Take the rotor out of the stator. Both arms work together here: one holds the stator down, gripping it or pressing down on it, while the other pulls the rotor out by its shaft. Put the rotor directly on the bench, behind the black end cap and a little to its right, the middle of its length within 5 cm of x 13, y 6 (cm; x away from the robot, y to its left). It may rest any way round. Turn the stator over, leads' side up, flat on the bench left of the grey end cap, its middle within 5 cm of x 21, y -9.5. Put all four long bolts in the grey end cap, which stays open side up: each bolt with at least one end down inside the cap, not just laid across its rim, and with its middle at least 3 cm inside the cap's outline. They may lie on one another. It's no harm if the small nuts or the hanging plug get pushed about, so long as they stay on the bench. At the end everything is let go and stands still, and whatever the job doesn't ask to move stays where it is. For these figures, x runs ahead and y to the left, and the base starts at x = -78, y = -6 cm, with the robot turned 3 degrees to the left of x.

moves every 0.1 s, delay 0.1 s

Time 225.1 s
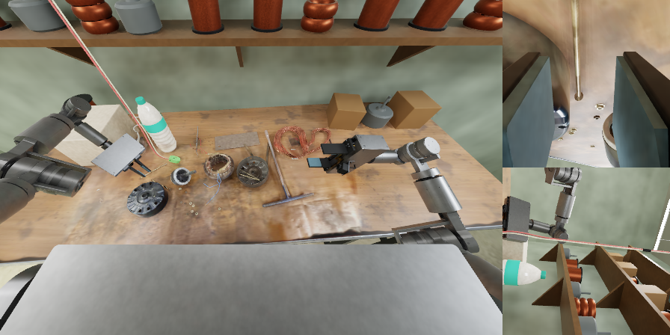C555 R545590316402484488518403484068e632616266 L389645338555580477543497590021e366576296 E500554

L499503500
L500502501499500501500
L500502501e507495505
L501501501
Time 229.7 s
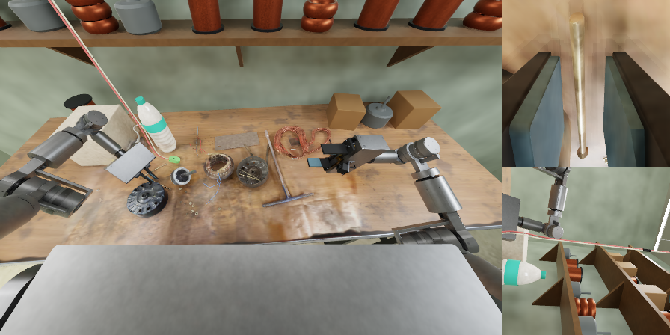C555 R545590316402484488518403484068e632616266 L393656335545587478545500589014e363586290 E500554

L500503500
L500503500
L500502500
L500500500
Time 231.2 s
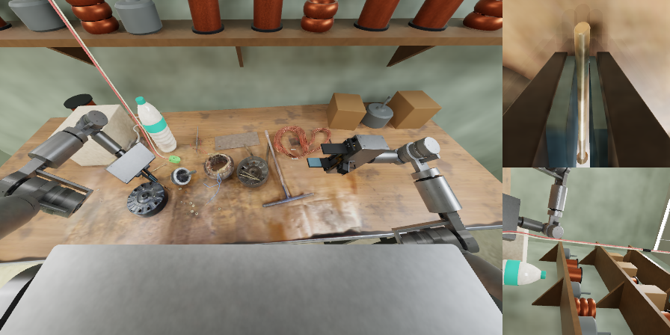C555 R545590316402484488518403484068e632616266 L393654335545587477545500589004e362586289 E500554

L499452497
L500451487501496502498
L499453476501492505498
L505457471501489508498
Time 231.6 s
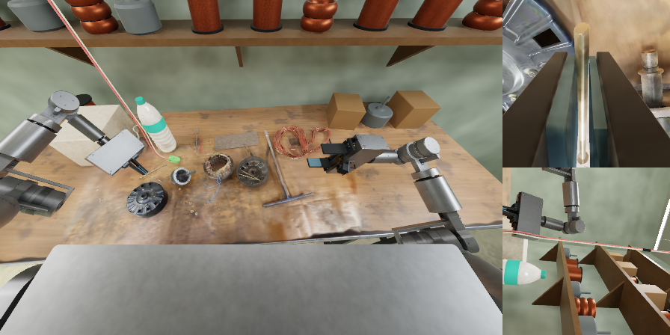C555 R545590316402484488518403484068e632616266 L393634331544588480541501591004e354581285 E500554

L515460469501485509498
L509478482502492505498
L501496496
L500500500
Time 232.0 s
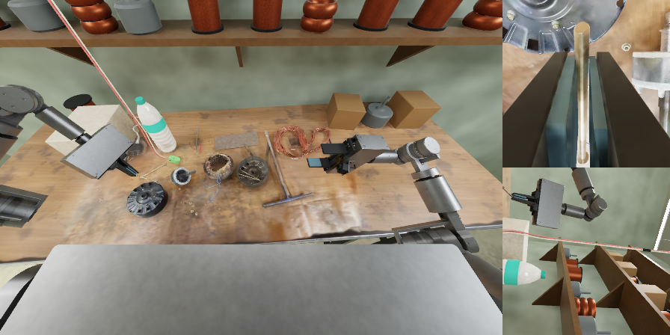C555 R545590316402484488518403484068e632616266 L397621321538591487526503597004e346578278 E500554

hold
hold
L507497497500503502498e504499505
L526491490502511508498e514496519
L541484484506518514498e526490531
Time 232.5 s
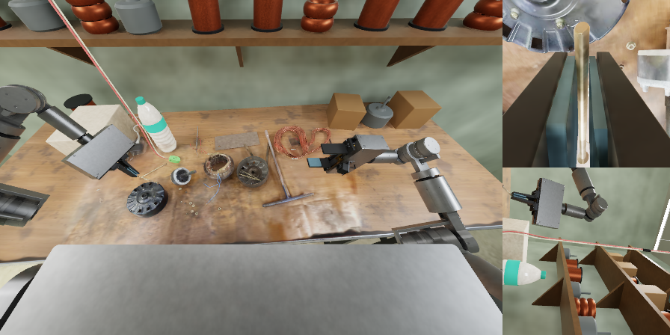C555 R545590316402484488518403484068e632616266 L400621320534593485530504595004e348577280 E500554

L543479482510521516498e532485536
L537478484513519514498e532483532
L523485491510512509498e523487521
L509494496504506504498e510494509
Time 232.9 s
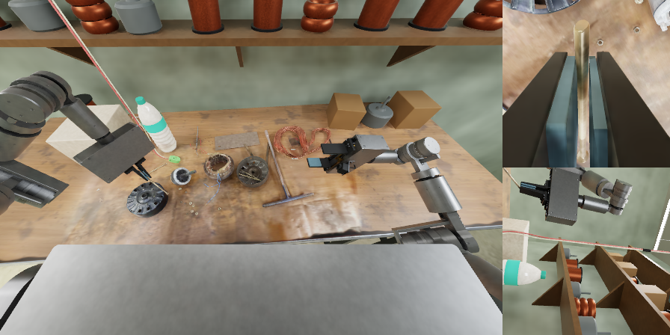C555 R545590316402484488518403484068e632616266 L415613313511599493554500584004e359572293 E500554

L502498500
hold
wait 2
L505501503500499499498e502502501
L517506511501497496498e510510504
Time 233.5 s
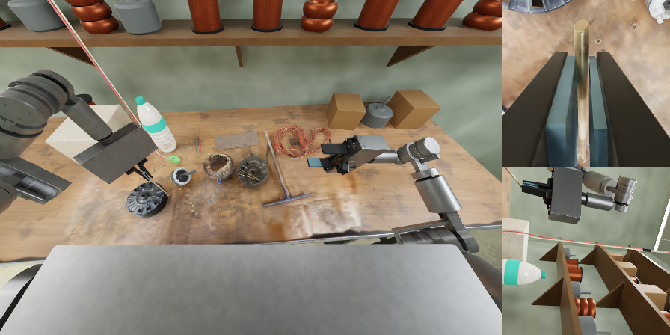C555 R545590316402484488518403484068e632616266 L417612313508600495556499583004e362572295 E500554

L532511520502494493498e520519507
L547516526502492490498e531527509
L560519530502490488498e541533509
L567522532502487487498e548537506
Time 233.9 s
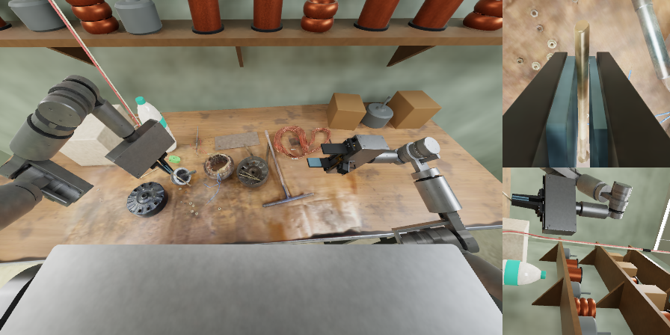C555 R545590316402484488518403484068e632616266 L433617323520598501547490588004e373580298 E500554

L571524530501486487498e553539501
L574525525500486487498e558539496
L572524521500486487498e559536490
L566523516499486489498e556531485
